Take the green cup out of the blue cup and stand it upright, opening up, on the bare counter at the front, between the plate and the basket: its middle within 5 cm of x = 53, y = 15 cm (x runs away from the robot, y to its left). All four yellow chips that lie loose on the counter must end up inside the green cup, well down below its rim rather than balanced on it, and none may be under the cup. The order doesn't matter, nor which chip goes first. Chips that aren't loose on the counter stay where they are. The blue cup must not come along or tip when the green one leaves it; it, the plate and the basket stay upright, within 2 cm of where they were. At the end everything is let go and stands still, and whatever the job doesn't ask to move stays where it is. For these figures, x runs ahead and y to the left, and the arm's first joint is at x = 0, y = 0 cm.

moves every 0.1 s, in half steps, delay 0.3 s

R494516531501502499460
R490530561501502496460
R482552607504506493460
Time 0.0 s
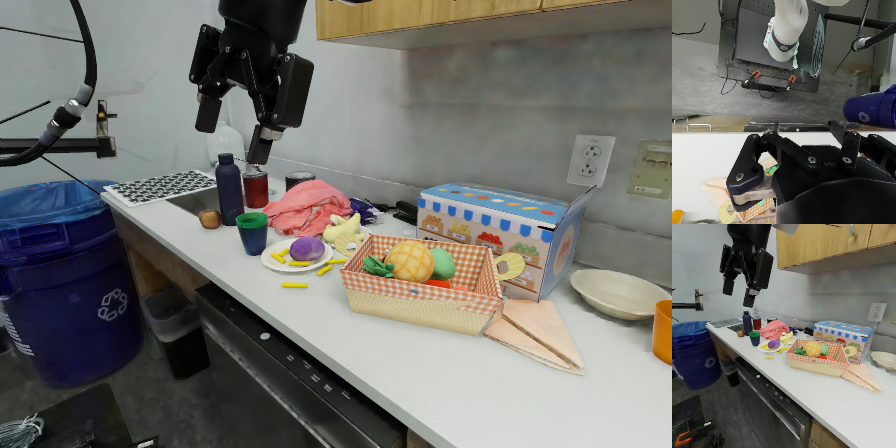C522 R470520343464593497427474564088e400450272

R475568640503508492460
R469578657503510492465
R469582662503512492475
R472582662504512493484
R476582661506512492494
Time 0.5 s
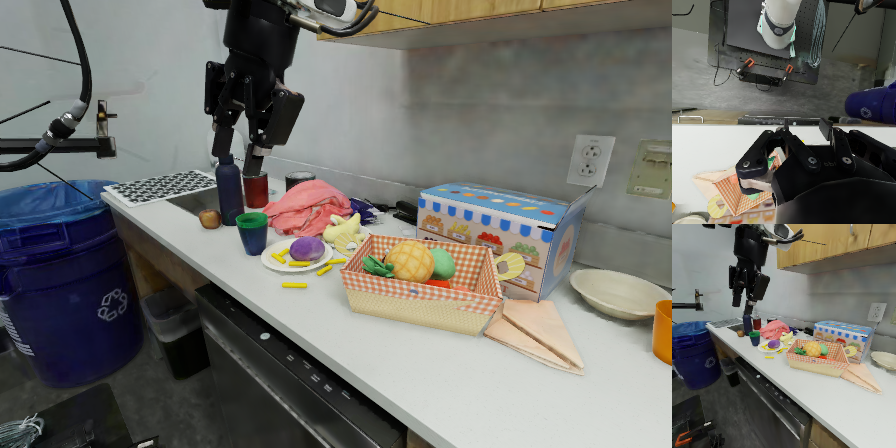C522 R468527357468595499426476563053e403449276

R478580662506512492500
R479576664506512492500
R478572668506512494500
R479572672506514494500
R480572674506514494500
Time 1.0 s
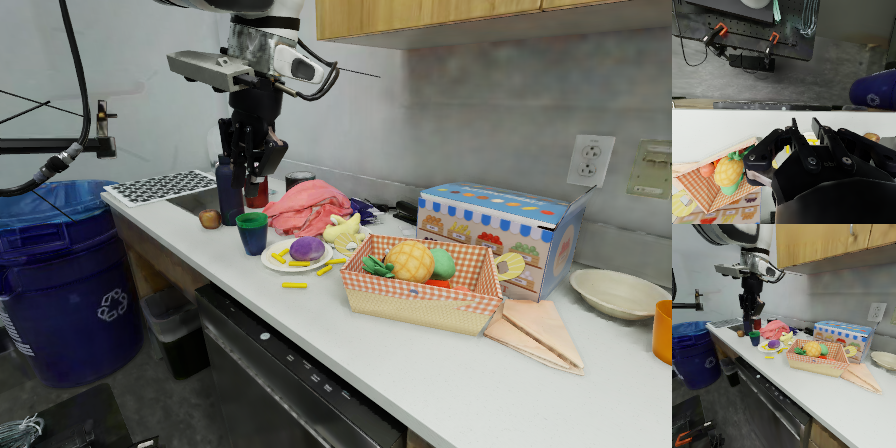C522 R462543387476597503427480565032e411449289

R482576675504512493500
R483576674503512492500
R487578672503510489500
R490572661503510489500
R495566648503510492500
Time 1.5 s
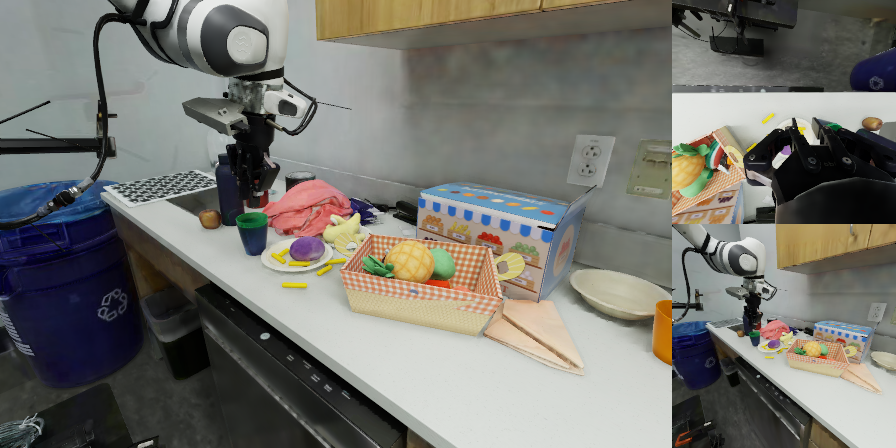C522 R456557416481598509430480568032e420453307

R499552622501508493500
R504538600501508493500
R509520567500506494500
R512506541501506496500
R514498523
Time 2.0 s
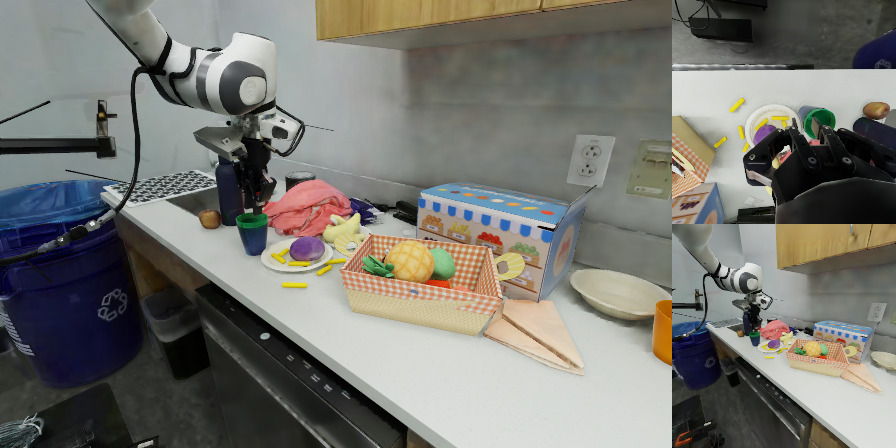C522 R452570441486598512432482571032e427462325

R514494514
R513494510
R511496509
R508498506
R506502503
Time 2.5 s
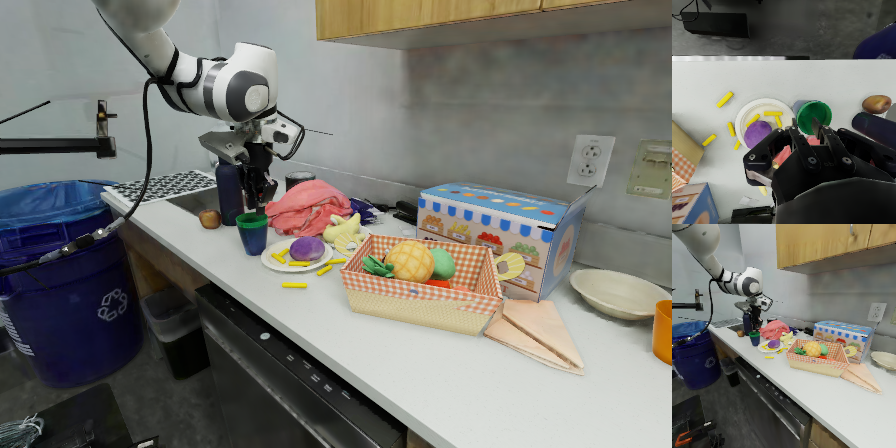C522 R452572447487598513432482571032e429466331

R504502501
hold
hold
hold
hold
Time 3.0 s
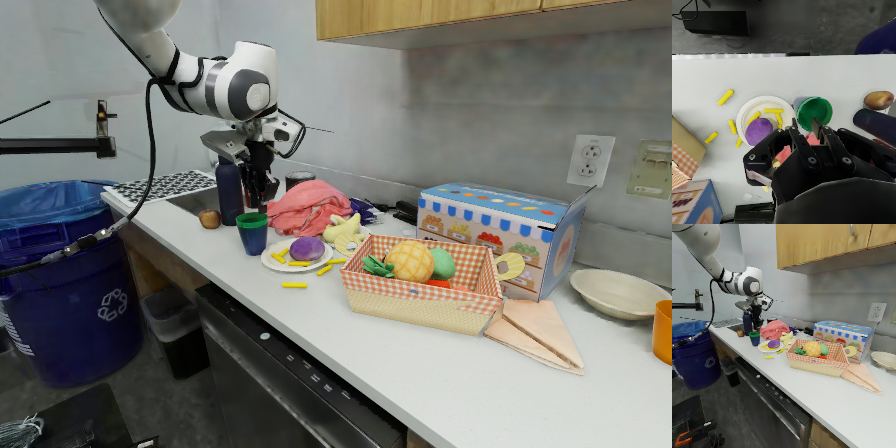C522 R453572448488598513433483573032e429466331

hold
R499522499
R500544500
R500556503
R497562506
R497544506
R497524503
R500508500
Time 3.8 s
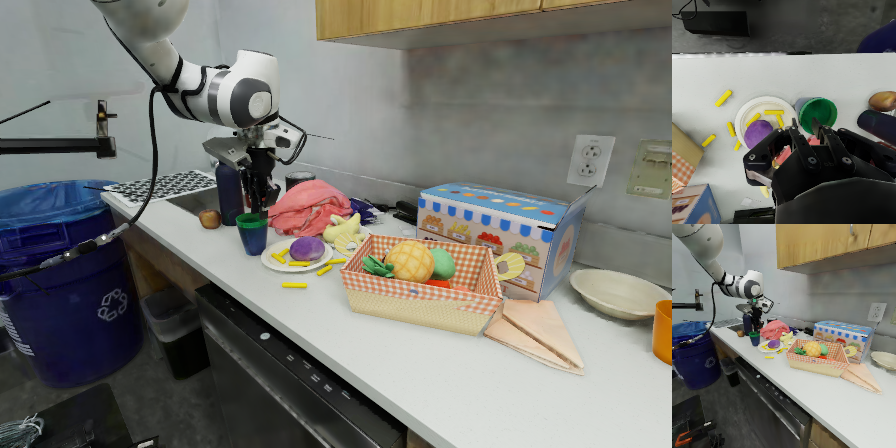C522 R453577448488599512434483573032e430468333

hold
R503496500
R501496499
hold
R500498497
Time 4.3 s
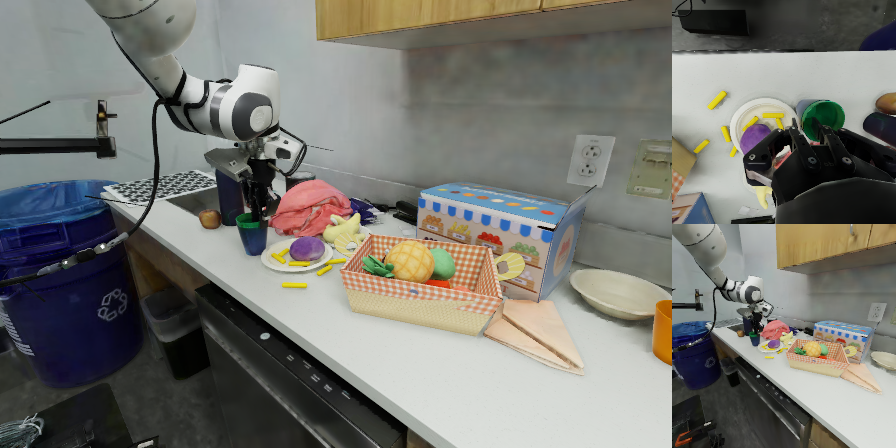C522 R453582449488599512433483573032e431470335

R499498496
R500498494
R499498493
R499498493
R497498494
R499498496
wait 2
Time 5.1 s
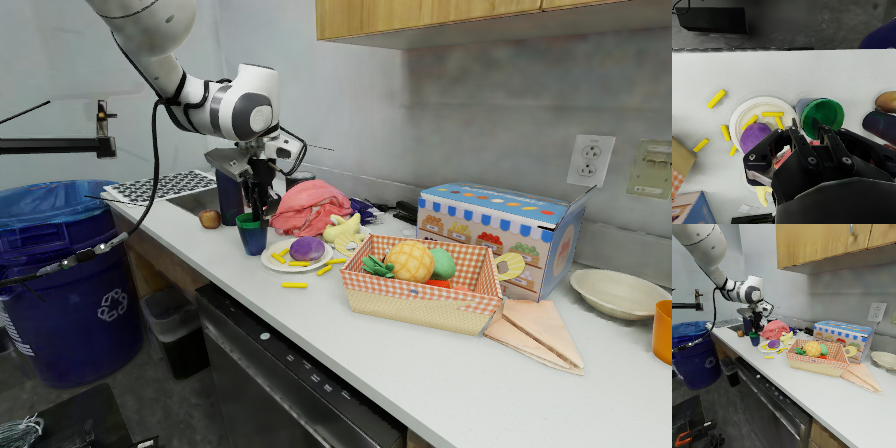C522 R453581449488598513434483573032e431470335

hold
hold
hold
R500500500500498500468
R500500500500498500468
R500500500500498500470
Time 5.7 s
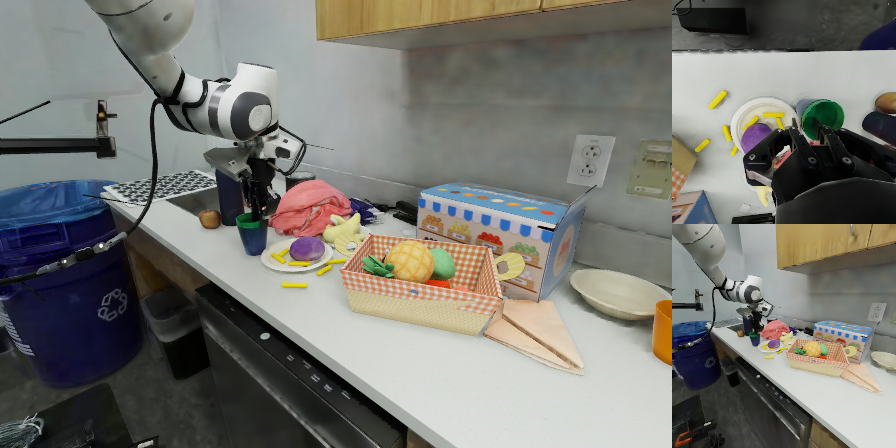C522 R453581448488599513433483573032e430469334

R500500500500498500479
R500498500500498500489
hold
R500466500
R500434497
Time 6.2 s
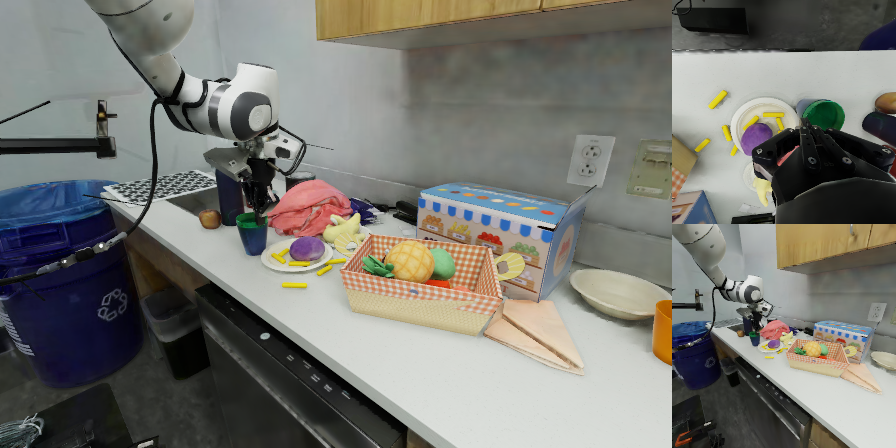C522 R453581448488599513433483572003e430469334

R499400496
R497378494
R497386497
R496402499
R496442499
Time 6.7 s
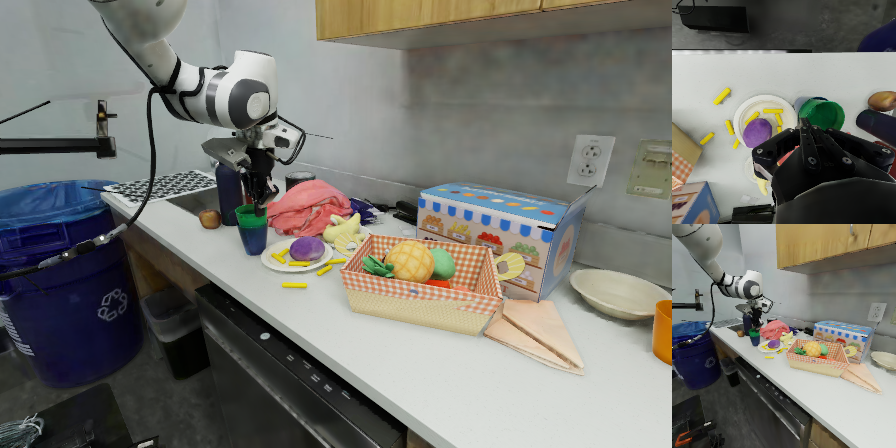C522 R453573448489598514432483572003e429467332

R496474501496504504498
R496496504496504504498
R496502504496504504498
R497502506496504504498
R497502506496504504498
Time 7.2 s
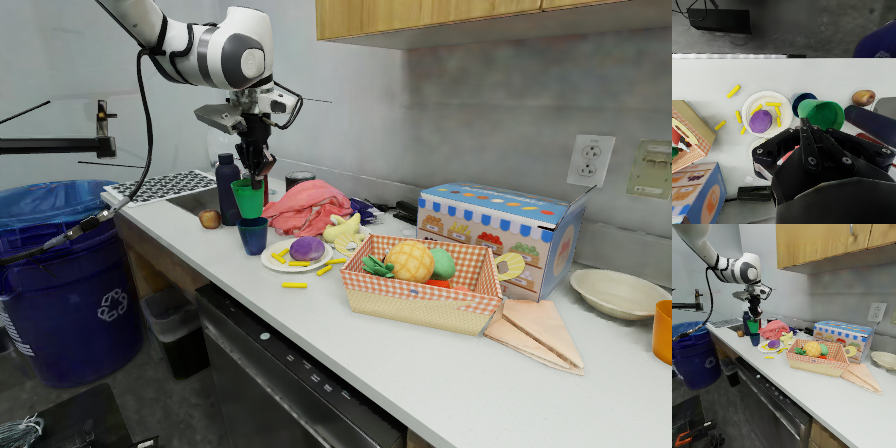C522 R453558447490599514431483571003e426462327

R497502508497504506498
R499502510
R499502510
R497502508
R497500506
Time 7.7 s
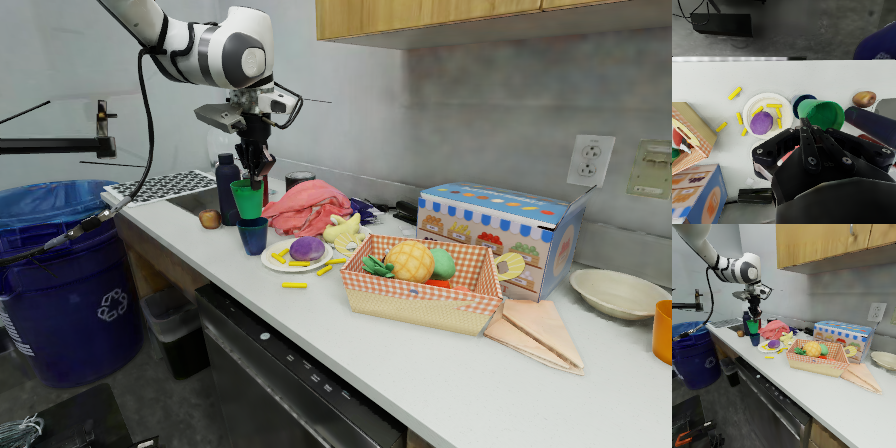C522 R453559447490599512432484571002e427463327

R496498501
R497498500
R497498497
hold
hold
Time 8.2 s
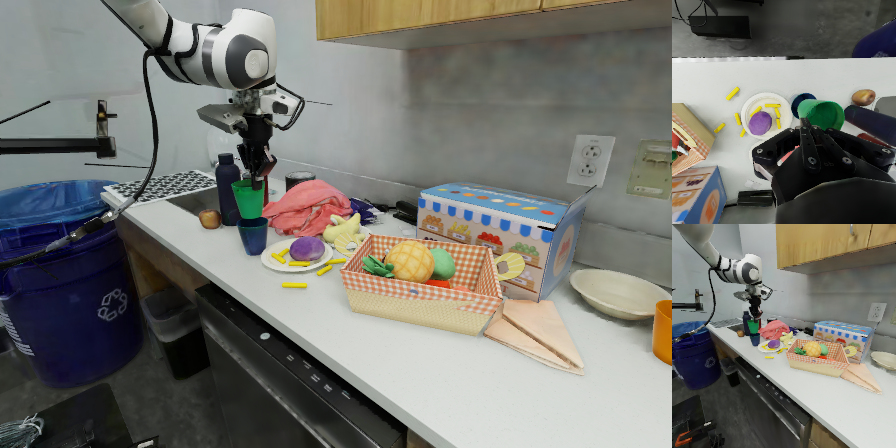C522 R453559448488599512433483572002e427464328

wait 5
R514496466501508499498
R530492437501514499498
R553498391501526499498
R570506358501536499498
R578520337501542496498
R575532325501544496498
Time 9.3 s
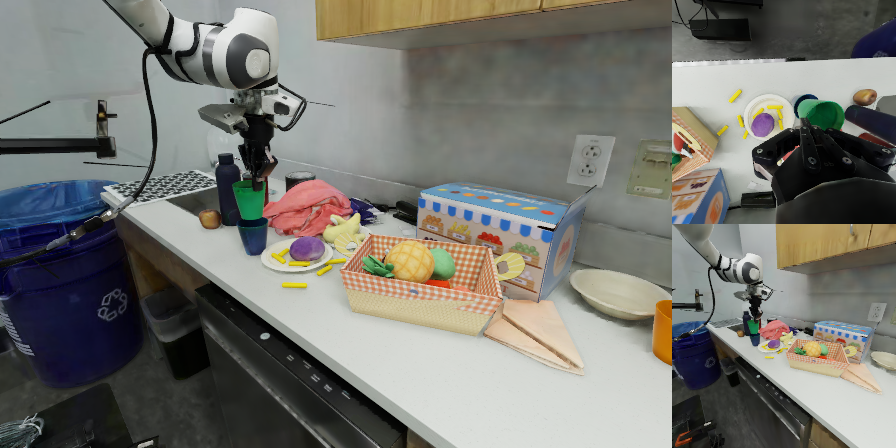C522 R455559445488598512435483574002e427462326

R569544325503544494498
R566550328504544496498
R563556334504544496498
R562560338504544496498
R556560358504540496498
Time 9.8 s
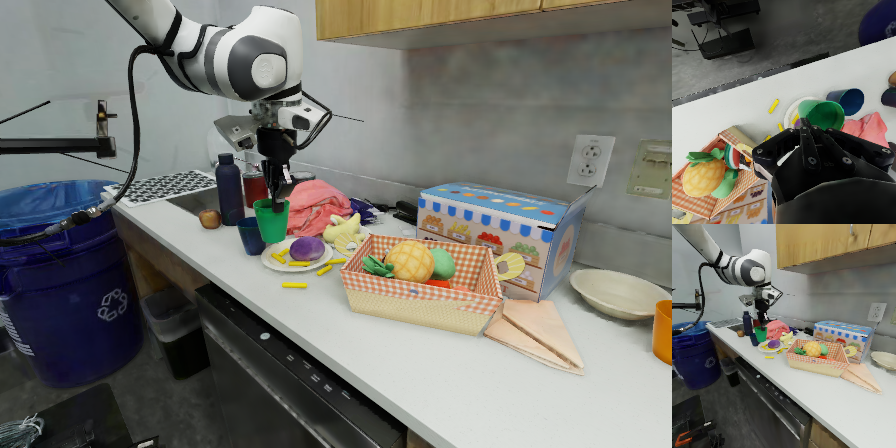C522 R471564418491599513455484588002e424455312

R549560376504536496498
R532554413504528496498
R520548441503522494498
R509538472503514494498
R503532489504508496498
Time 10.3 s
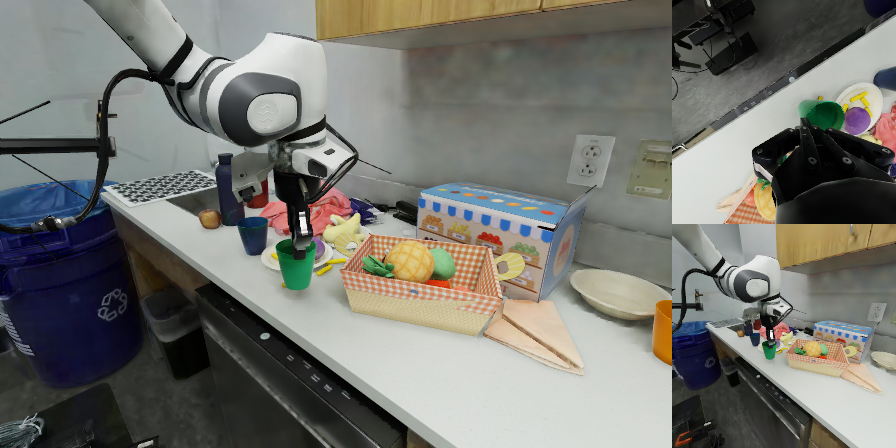C522 R483577391494599515478484596002e422451302

R504522499503506497498
R506514503
R508508506
R508506506
R508504506
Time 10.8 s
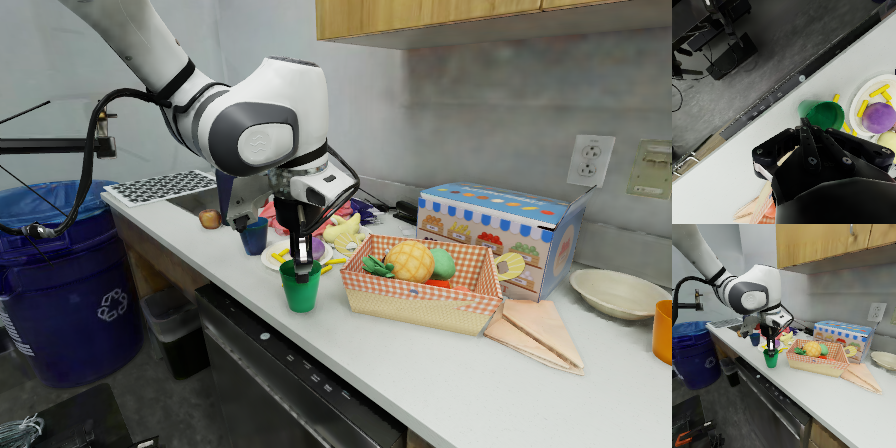C522 R484583384496599516484484597002e423451301

R508504506
R507504504
R503504503
hold
hold
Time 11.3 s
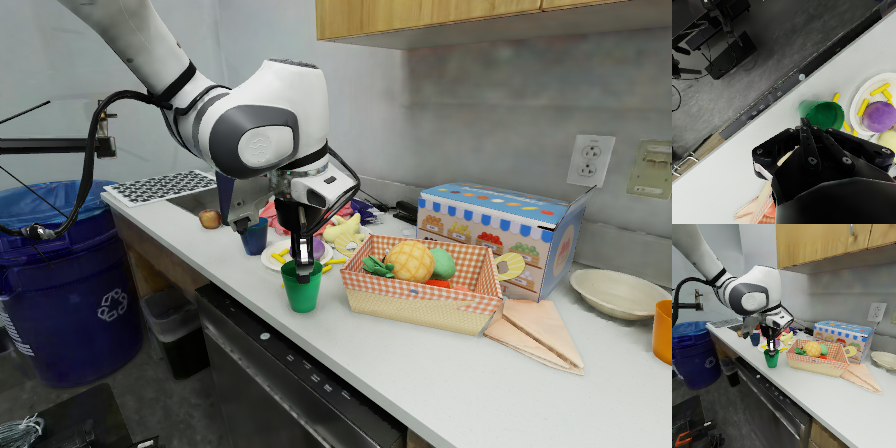C522 R484583385497599516485483597002e423452302

hold
hold
R499500499500500500526
R499500499500500500526
R499498499500500500524
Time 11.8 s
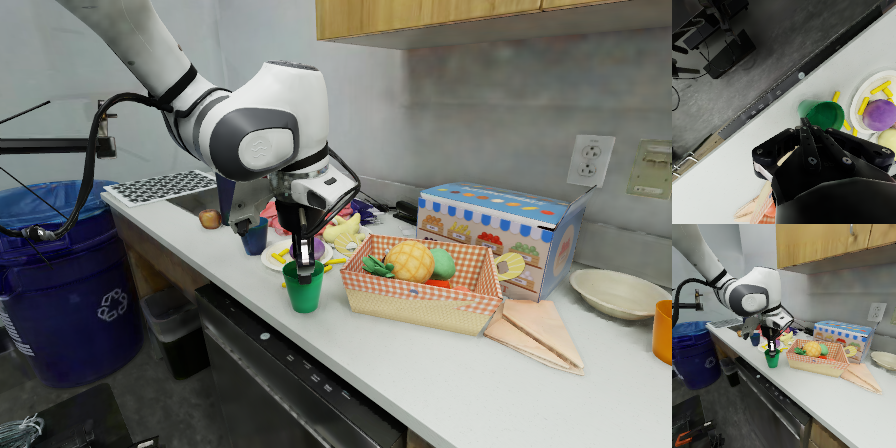C522 R485584385497599517485483597002e424452302

R500498500500500500515
R500496500501500499506
hold
R499470496499504496500
R496442496496508493500
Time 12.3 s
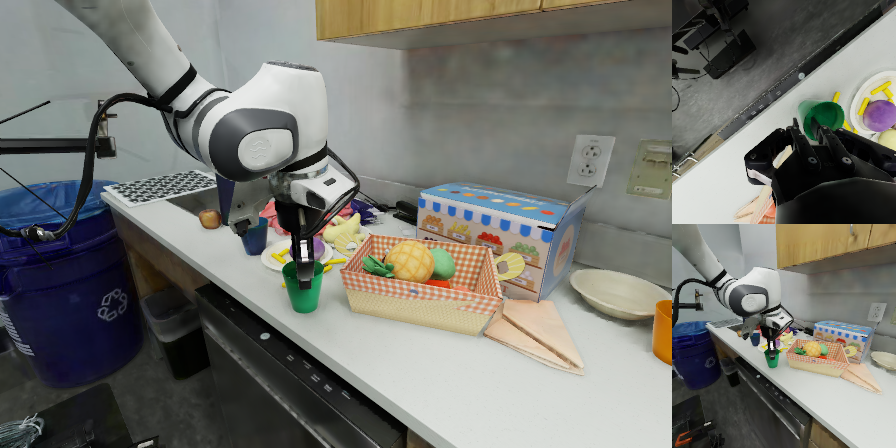C522 R485584385497599517485483597028e423452302

R477420520492516483500
R456408544486524474500
R433428574482530470508
R444454563485524476508
R446478579483528474507
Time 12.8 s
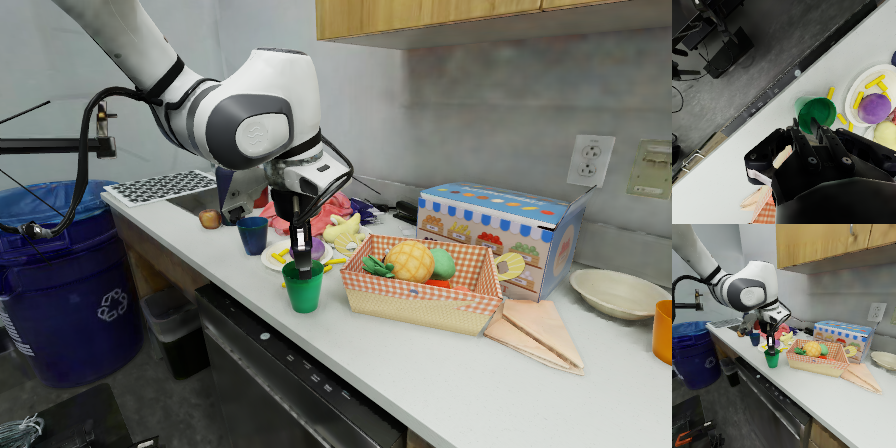C522 R484578387503599516491484598028e421451300

R463516585482532470500
R468546602479536464500
R487578595480536469500
R508600579482534470500
R532594553485528476500
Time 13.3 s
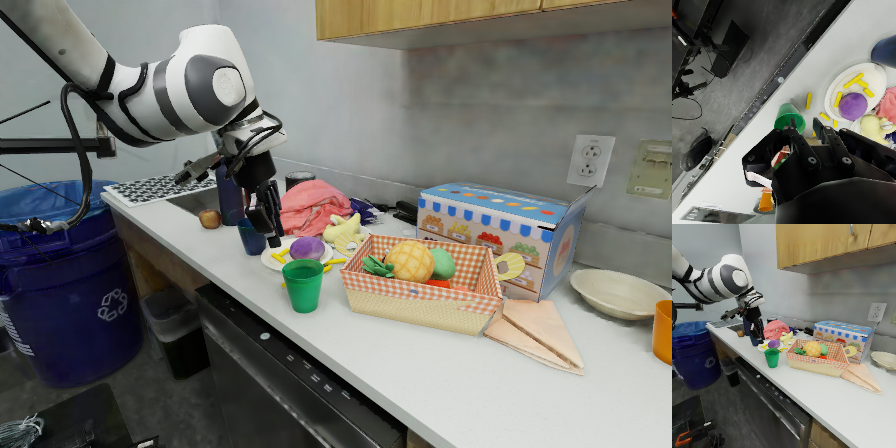C522 R471571401523597506507493599036e417451302

R545580531486522480500
R542548520490514484500
R537518514494508489500
R528500512494502491500
R521490507496500493500
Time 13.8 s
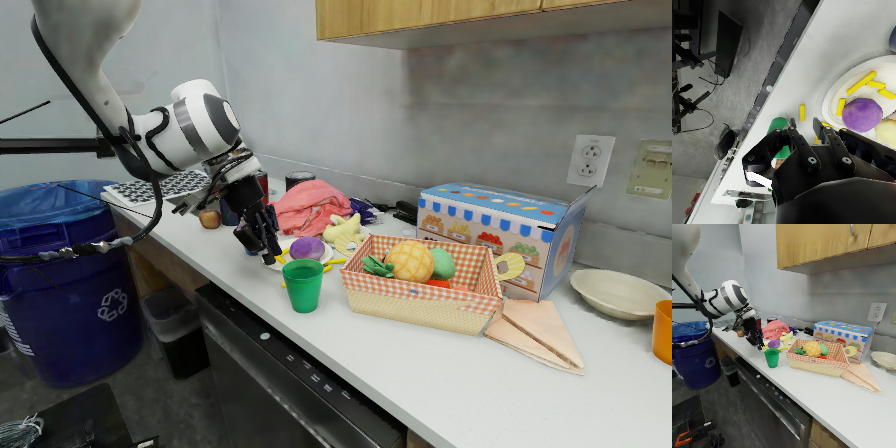C522 R468587410536593492524499597036e424458320

R517490506496500493500
R516492504496500493500
R513496504497500494500
R508500503
R506504503
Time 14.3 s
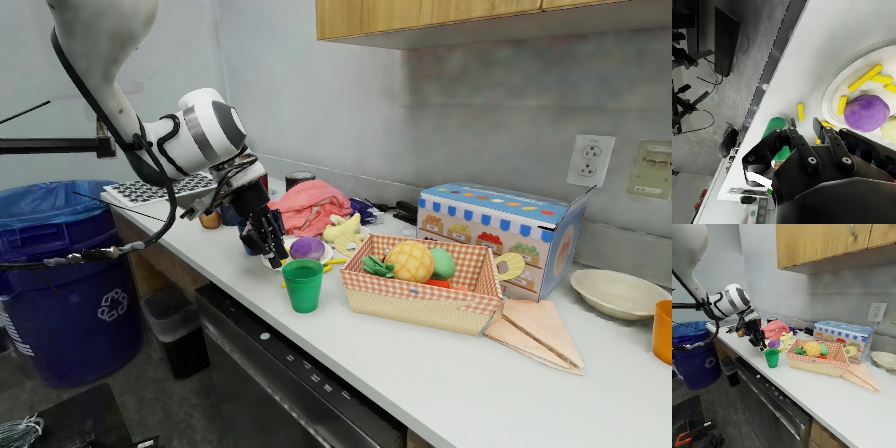C522 R471588411538592490527499596036e426460323

R503504500
hold
hold
hold
hold
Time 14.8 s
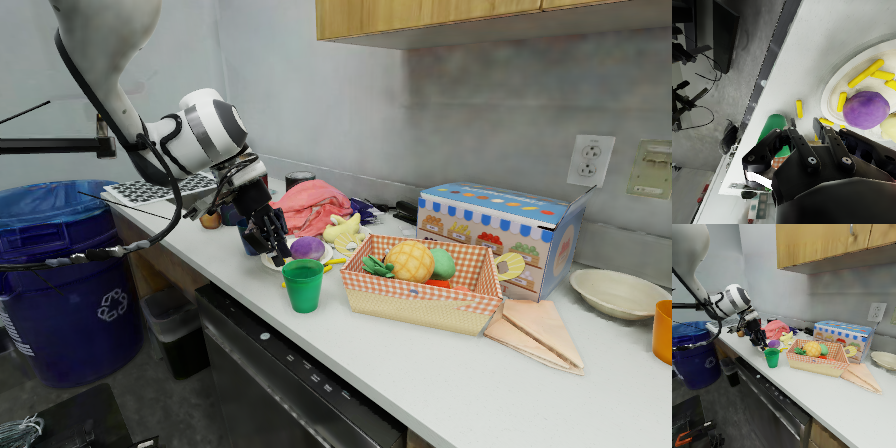C522 R472588412540591489527500596036e426461324

R507520496
R513538496
R514544494
R513550499
R511544503
R510538504
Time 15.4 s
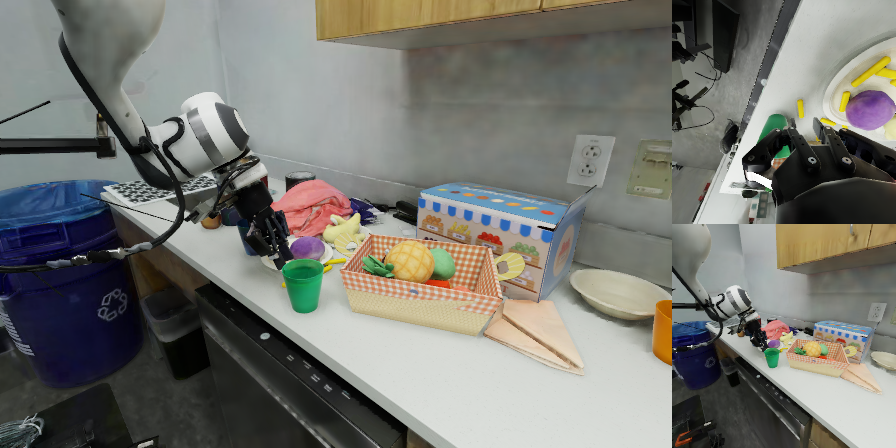C522 R473590411540591488527501596036e427461325

R507528507
R507522507
R506520509
R507520507
R506522506
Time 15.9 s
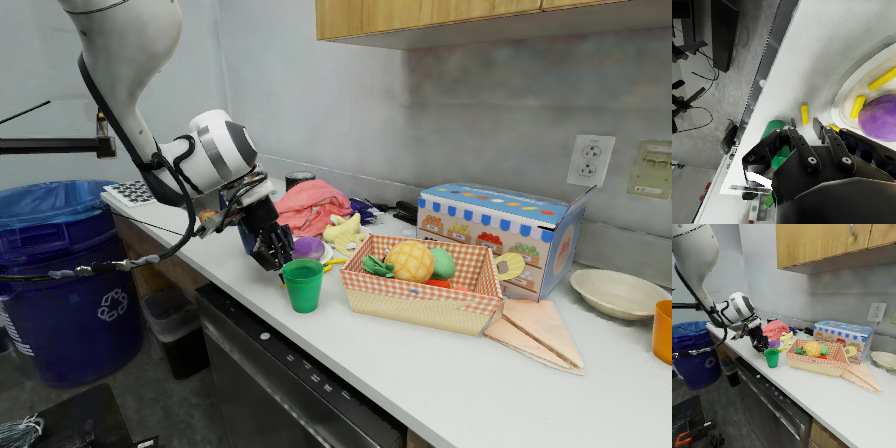C522 R476597410540591487527501596036e429464328

R506524506
R504518507
R501514507
R500508508
R500504508
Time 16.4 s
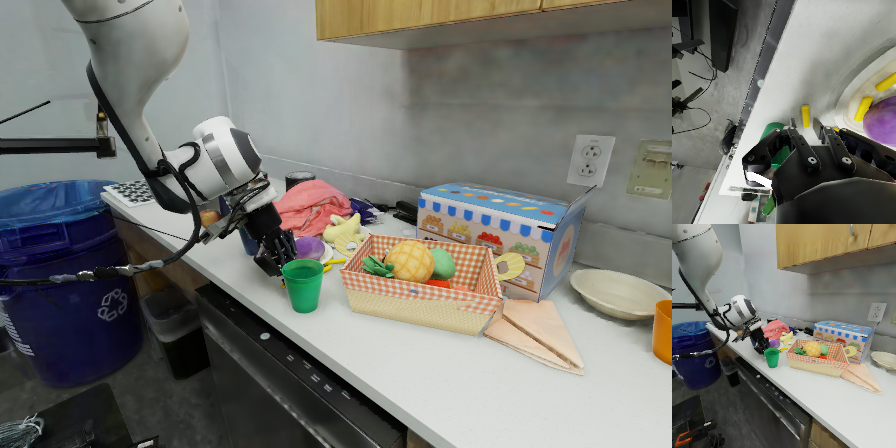C522 R477600409540591487527501596036e430465329

R499504507
R499504507
R499504504
R499504501
hold
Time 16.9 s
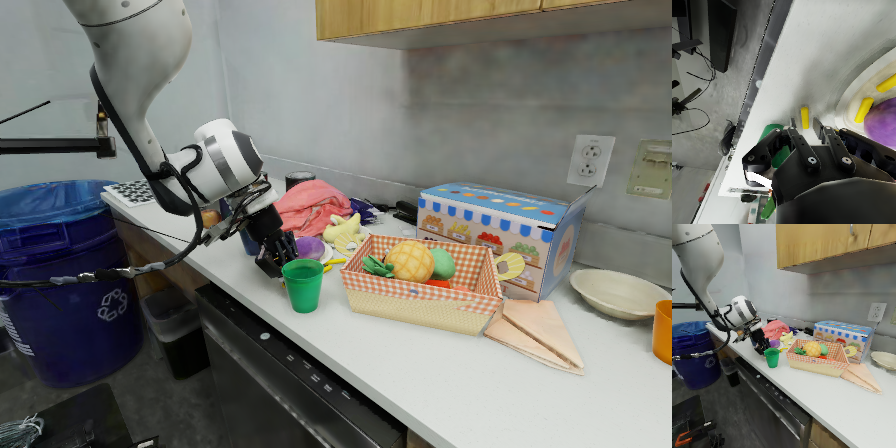C522 R477601410540591488527501596036e431466330

hold
hold
hold
hold
hold
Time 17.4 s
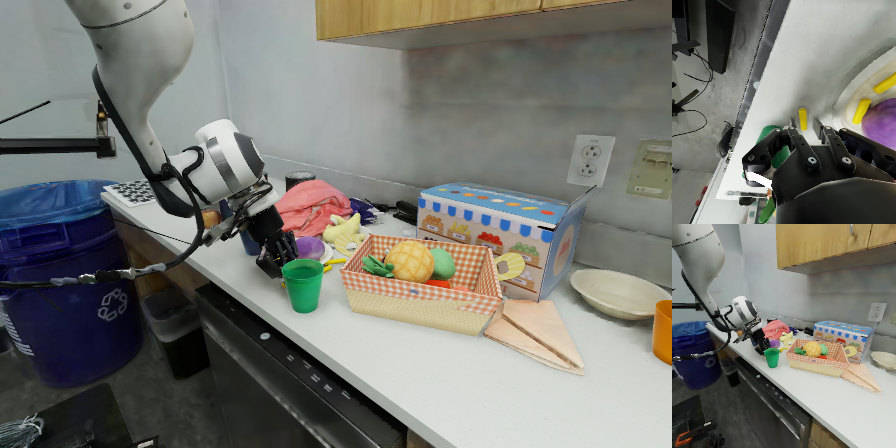C522 R477601411540591489527500596036e431466330

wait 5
R500498500500498500464
R501496499500498500464
R501498499499498501466
R501496499499500501476
R501496499499500501485
R501496499499498501489
R494468500499498501489
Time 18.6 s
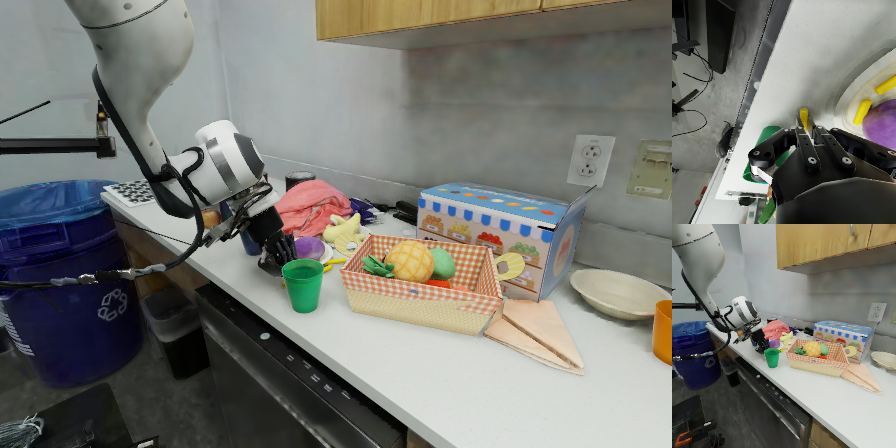C522 R477602411540591489527500596013e431466330

R489440503499498501489
R480406503500500506490
R473384498500500511490
R470360487501500524490
R472346474504500535490
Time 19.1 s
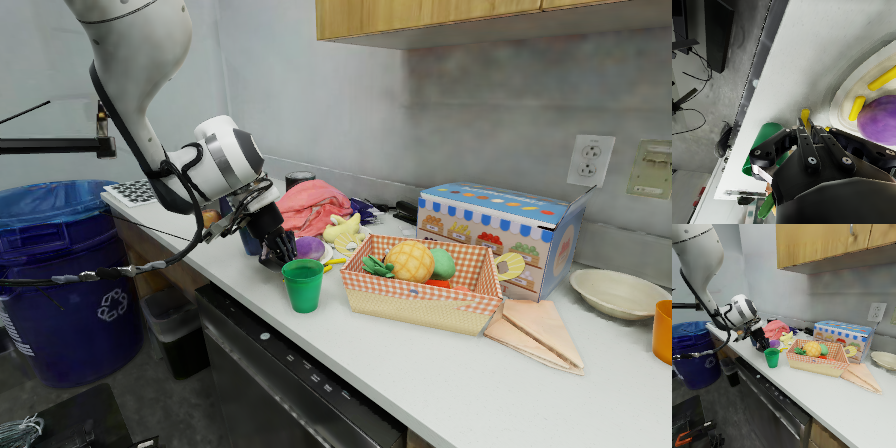C522 R477598412540591491526499597011e430464328

R492368449505500540490
R512394427507500541490
R530458405507498541490
R542508397507498541490
R537540413507498535490
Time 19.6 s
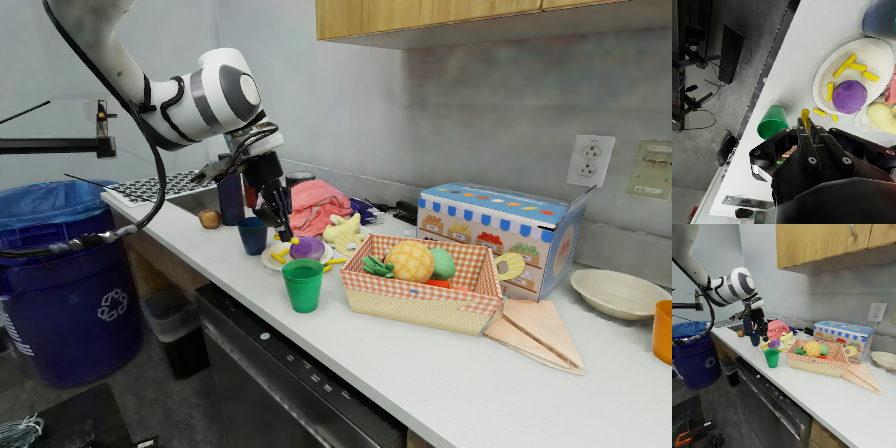C522 R475573411525597495527499596011e425456315

R532550435507498530490
R512536469506498520490
R499520493504498513490
R490510510504498507490
R489506514504500507490
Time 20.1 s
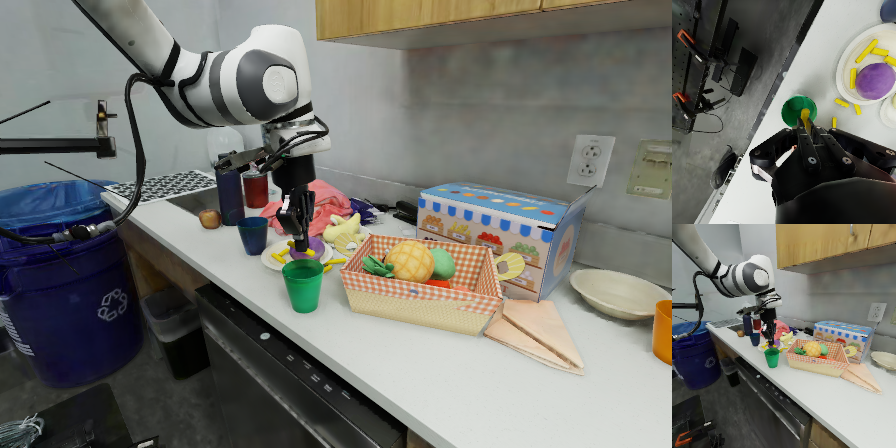C522 R484573394505600498527501596011e424453306

R490506513503500506490
R490506513503500506490
R493506510
R497506508
R501504504
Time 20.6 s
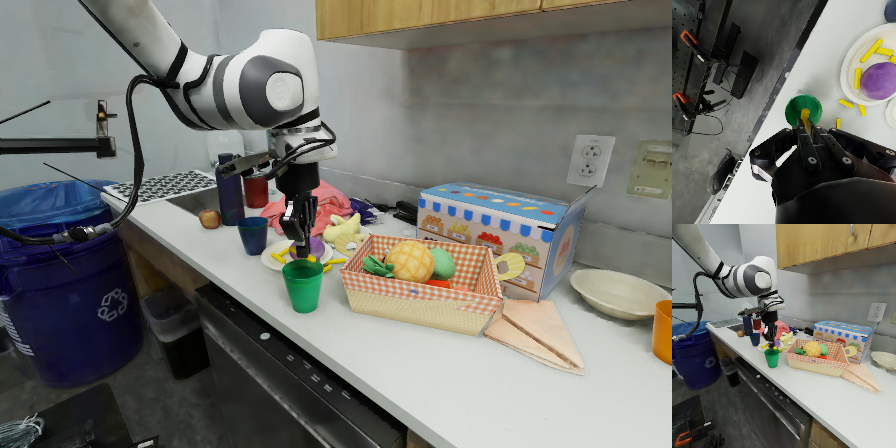C522 R484574393502600499526501596011e425453306

R504502504
R506500503
R504498504
R503498503
R500498503
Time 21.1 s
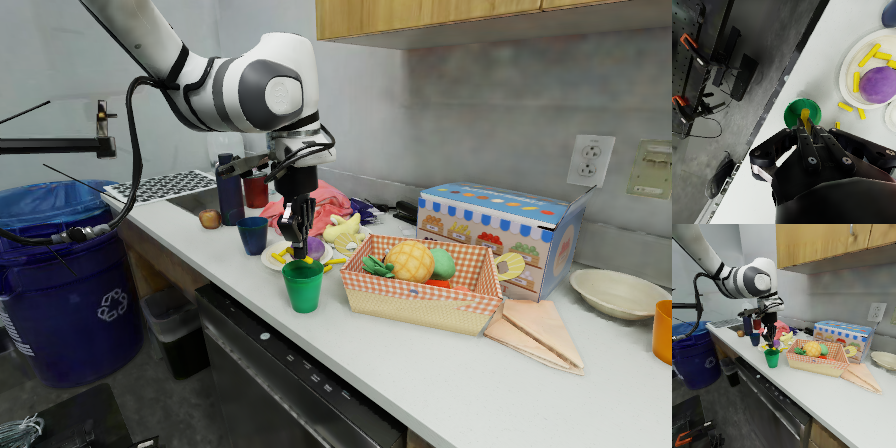C522 R483575394500600499526500597011e425453306

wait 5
R500522500
R501544501
R501562501
R503574500
R501574499
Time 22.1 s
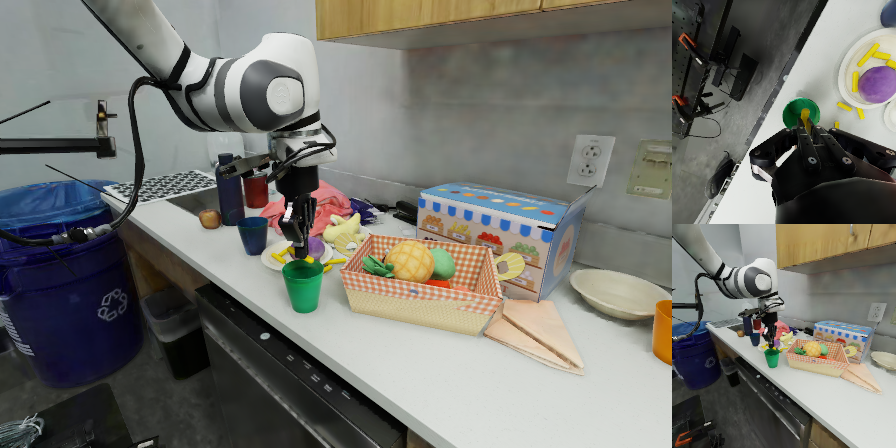C522 R483576394500600500526500597011e426454307

R501568496
R500546494
R501526493
R501508493500500494514
R501498493500500494510
